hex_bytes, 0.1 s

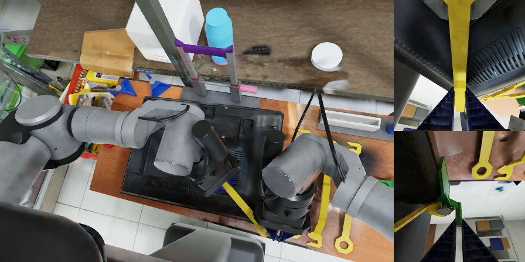R 56 733 -89, -10 87 -49, 98 -1 -21, 11. L -62 716 35, 18 95 -24, 76 2 65, 18. Camera 854, -19 95 25, 98 20 0

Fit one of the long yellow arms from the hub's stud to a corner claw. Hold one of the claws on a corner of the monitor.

7FF8098037F97FD800FFF80180B801800800800FFF
